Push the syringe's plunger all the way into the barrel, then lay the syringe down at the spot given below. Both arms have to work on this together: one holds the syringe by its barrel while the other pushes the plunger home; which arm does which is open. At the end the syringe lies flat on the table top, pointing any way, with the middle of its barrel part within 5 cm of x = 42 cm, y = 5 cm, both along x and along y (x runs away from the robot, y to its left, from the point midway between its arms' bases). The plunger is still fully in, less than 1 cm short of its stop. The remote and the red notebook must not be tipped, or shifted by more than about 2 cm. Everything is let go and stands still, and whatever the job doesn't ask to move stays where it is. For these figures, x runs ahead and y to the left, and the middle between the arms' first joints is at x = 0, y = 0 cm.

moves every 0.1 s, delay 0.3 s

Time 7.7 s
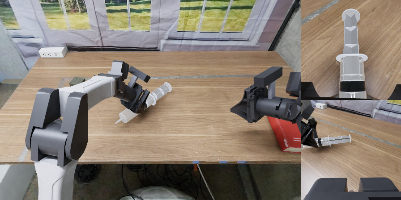C546 R566617351444545570580505560000 L488648379552576539567492426044

R485528495504478506500 L511468485510529495490
R485526496505478506500 L512470487511529495490
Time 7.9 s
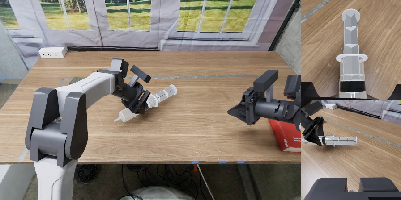C546 R565620351436542564573506568000 L489645376558575531556491418044

R486520500507479506500 L512476486511529495490
R487514504510479506500 L512482486510529495490
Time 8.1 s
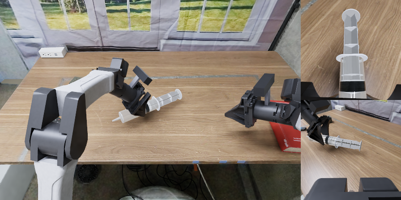C546 R563624351428539558565507576000 L490643372562575522544490411044

R490508504509485504500 L508487493509521495490
R490508504510486503500 L510492495509520495490
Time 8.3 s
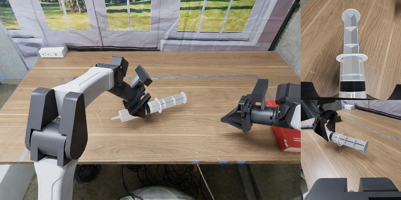C546 R561629350421537550556510582000 L492641369566574514532490406044

R489508502508487504500 L510497491506519496490
R489510503507487504500 L510498490505519496490
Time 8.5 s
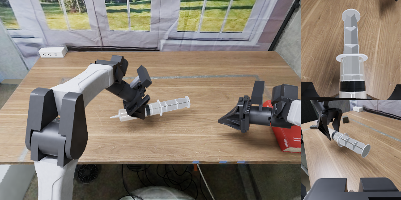C546 R559631350416533543548510587000 L492638366568573507520491402044

R491510503506491503500 L510497495506515496490
R492508503507492502500 L510496497506512496490
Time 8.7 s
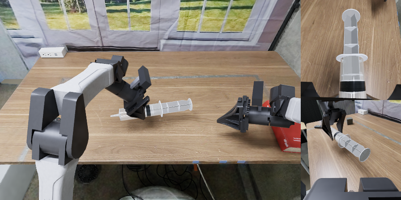C546 R558631350413530539543507590000 L493638364569572502512492401044

R493506501504493502500 L509495496505510496490
R492508501503493502500 L509496494504509497490
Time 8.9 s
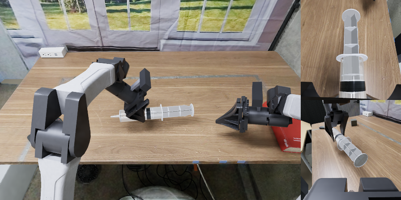C546 R557632350411528535538506592000 L493639362570572496503492400044

R492509502503493502500 L509498494503509497490
R492509501503493502500 L508499493503509497490
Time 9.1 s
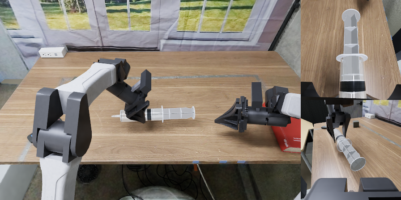C546 R556632351409526533535504594000 L494639362570571494499493400044

R493509501503494502500 L507499494502508497490
R495508501503496501500 L506497497503506497490
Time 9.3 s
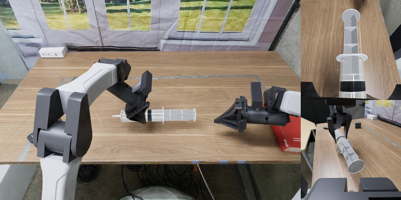C546 R556632351408525531532503595000 L495639361570571492495494400044

R496508501502497501500 L506496499502504497490
R496507500 L505495499502503497490
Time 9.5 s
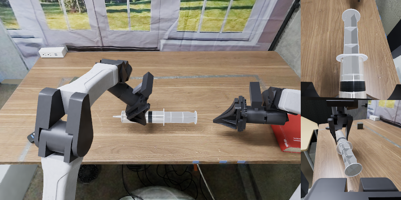C546 R555632351407525528530502595000 L495640360570571490491495401044

R496508499 L505495499502502497490
R496507498 L505495499501502497490
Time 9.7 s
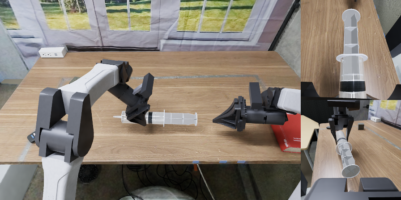C546 R555632352407524528528499596000 L495640359569571489489495401044

R498504499 L504496498501502497490
R499502499 L503496499
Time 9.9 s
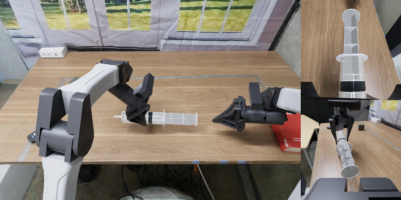C546 R555633352407523527527498596000 L495640359570571489489495401044

L502497499
L500498499
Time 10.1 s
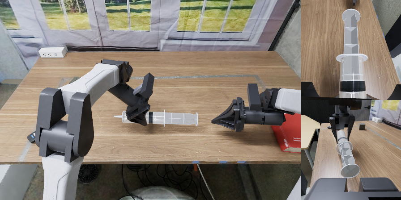C546 R554634352406523526527499596000 L496640359570570489488496401044

hold
hold
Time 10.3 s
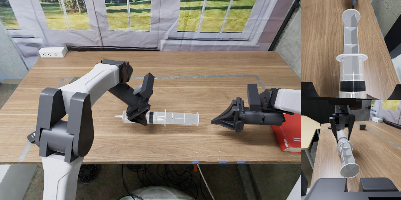C546 R554634352406523526526500596000 L496640359571569488487497401044

hold
hold
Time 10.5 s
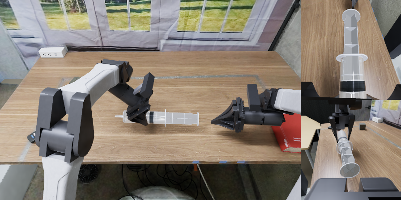C546 R554634352406523526526500596000 L497640359571569488487497401044

hold
R492498502
R483496504
R473495501496501501500
R466494493491501502500
R468493490488502502500
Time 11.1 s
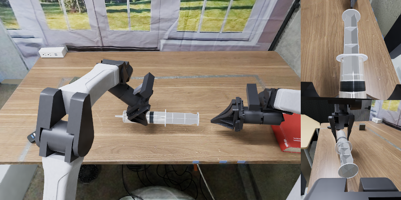C546 R553634354406523526526495596000 L497640359571569488487497401044

R473496489487503502500
R475500489488504501500
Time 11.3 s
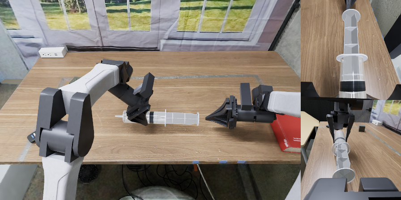C546 R549635357406522526524491597000 L497640359571569488487497401044

R472500490489504501500
R468499490490503500500 L502498499
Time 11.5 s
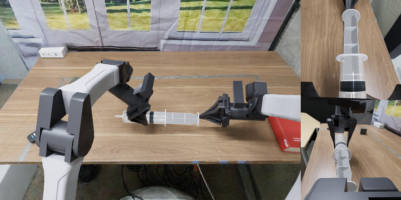C546 R543633357406521525523491597000 L497640359571569488487497401044

R468498490490502500500 L503497499
R469498491491502501500 L503497499
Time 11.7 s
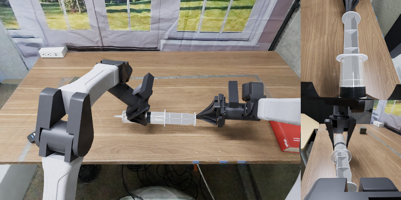C546 R539634358406522526525493597000 L496640359571570488487497401044

R469498493493502501500 L503497500
R479498492494502501500 L503498500
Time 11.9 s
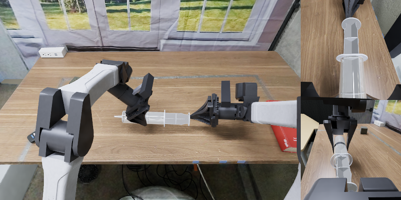C546 R534635358406522525525495597000 L496640359571570488487496401044

R482500492494502501500 L502499500
R483501492495502501500
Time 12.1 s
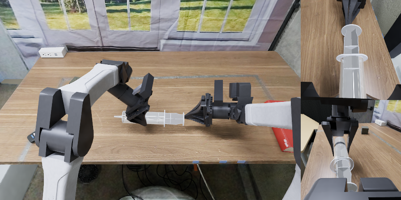C546 R529635358406523525525496597000 L496640359571570488487496401044

R481501493496501500500
R485502493496501500500
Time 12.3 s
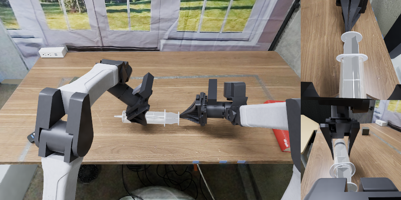C546 R526634359406523526526497597000 L496640359571569488487497401044

R487502493496500500500
R488502493496500501500
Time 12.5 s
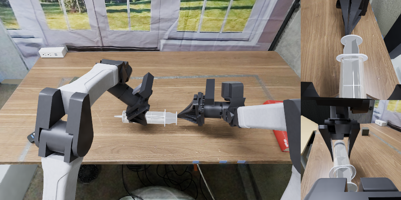C546 R523634359406523526526498596000 L496639359572569488487497401044

R487502494497500501500
R487502494
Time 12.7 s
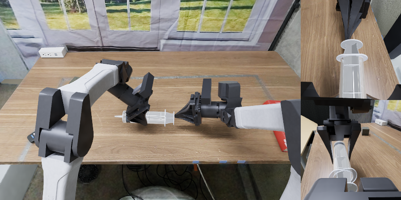C546 R521634359407524527527498596000 L496639359572569488487497401044

R488503494
R487503494
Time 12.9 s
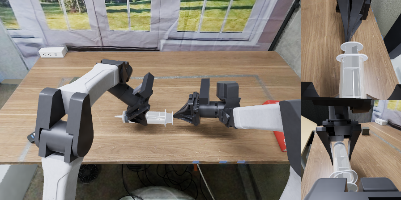C546 R520634359407524527527499596000 L496639359572569488487497401044

R487502494
R489501493 L503499499
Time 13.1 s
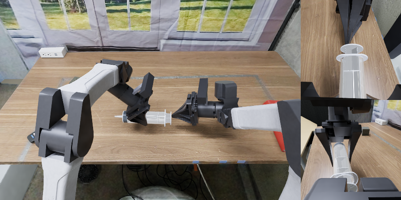C546 R519634359407524527528500596000 L496640359571569488487497401044

R491500492 L505498499
R491500492499497501500 L505498498
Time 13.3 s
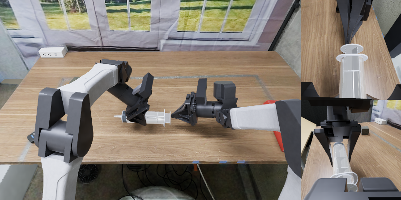C546 R518635359407524528529500596000 L495640359570570489487497401044

R491499492499497501500 L505498499
R492499492500497501500 L505498498
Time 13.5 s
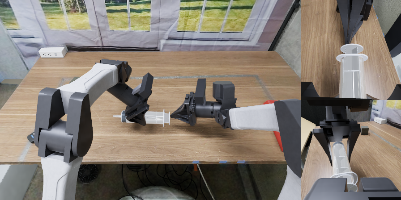C546 R518635360407525528529501596000 L495640359570570489488497401044

R492499492500497501500 L506498498
R492499492500497501500 L506498498
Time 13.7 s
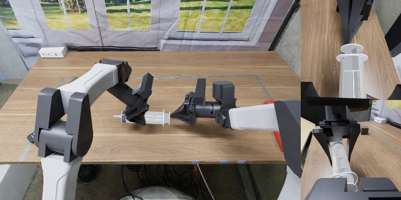C546 R518635360407525528530501596000 L495640359570571489488497401044

R492499492500497501500 L506498498
R505499491500497501500 L506502498499500499490
R516499489500497501500 L506507499
R517499489500497502500 L506507498
R521496490501497502537 L503513500500500500490
R523495491501498501537 L498518501
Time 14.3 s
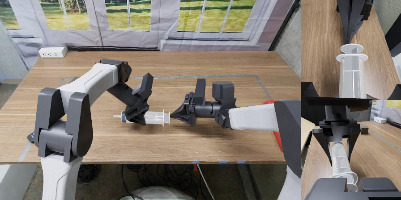C546 R518635359407525528529501596000 L495640359570571489487497401044

R523494492502498501529 L495520501
R523490497505500501508 L493519501498497502490
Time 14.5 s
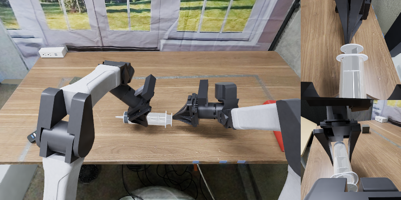C546 R520636358407525526528503596004 L497641359570570488486498401044

R520488499507500500535 L492518501498497502490
R517488499506501500536 L492518500498497502490
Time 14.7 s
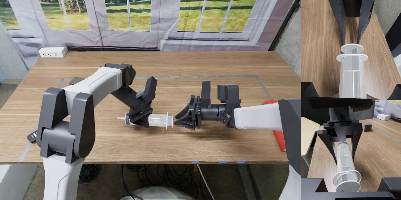C546 R522637356406525524526507596034 L498643359571570488485499401044

R516487501507501500522 L492517500498498502490
R516487501506501500500 L492516501498498502490
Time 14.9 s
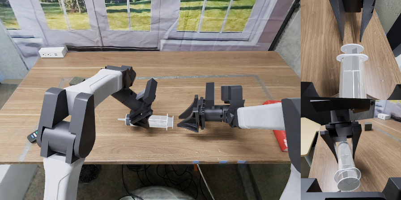C546 R525638355406525523526507596045 L498645359571570489485499401044

R517488501505501500500 L492515502498498502490
R516487502506501500500 L492517501498498502490
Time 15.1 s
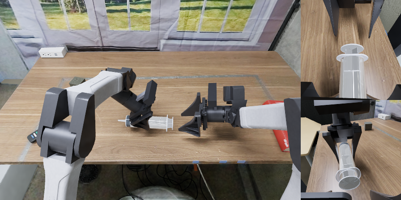C546 R527638355406525523525506597074 L498647358571570489485499401044

R513485505507502500500 L492516500497498502490
R510485506507502500500 L492515500497498502490
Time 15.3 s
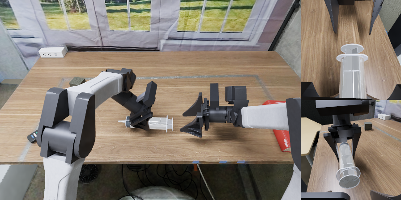C546 R528638354406525523525507597074 L498648359571570489485499401044

R509485505507502499500 L492513501497498502490
R508485505506502499500 L492513501497498502490
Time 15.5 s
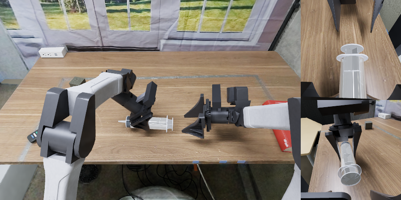C546 R529638354406525522525508597074 L498648359571570489485500401044

R508485505506502499500 L492513501497498502490
R509486505506502500500 L492513501497498502490
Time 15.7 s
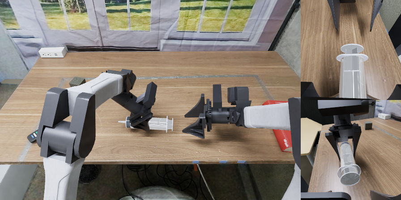C546 R530638354406524522525507597074 L498648359571570489485500401044

R507488505505502500500 L492513501497498502490
R504494503 L492512501498498502490
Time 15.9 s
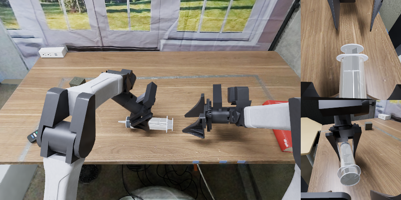C546 R530638354406524522525506597074 L498648359571570489485500401044

R501498501 L494510501498498502490
L495506500
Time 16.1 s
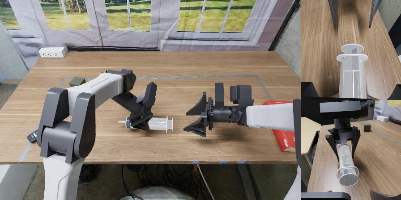C546 R531636354406524524526503597074 L498649359571570489485499401044

L496503501
L496502501
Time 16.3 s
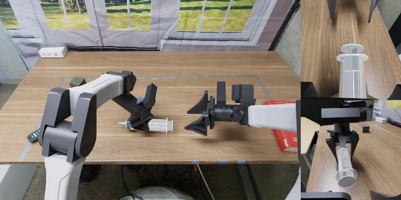C546 R532635355406523525526502596074 L498650358571570488486498401044

L497501501
hold
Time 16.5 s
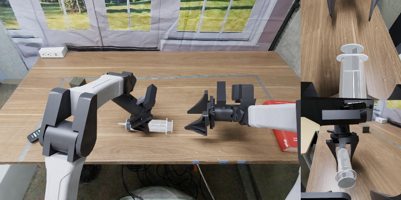C546 R532635355406523525526502596074 L498651358570570488486497401044

hold
hold
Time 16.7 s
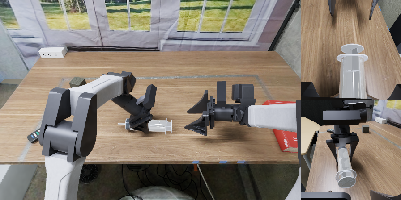C546 R532635355406523525526501596074 L497651358570571488487497401044

hold
L501500500500500500531
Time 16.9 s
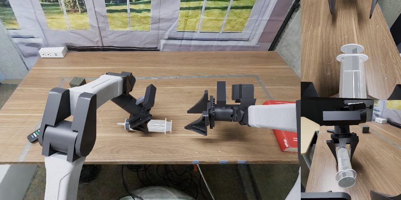C546 R532635355406523525526501596074 L497651358570571489487497401044

L501500500500500500531
L501500500500500500530
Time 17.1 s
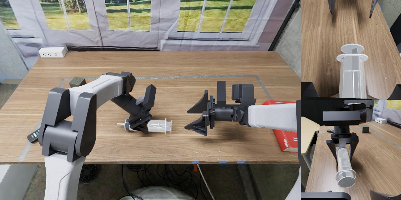C546 R532634355406523525526501596074 L497652358570571489487497401044

L501500500500500500509
hold
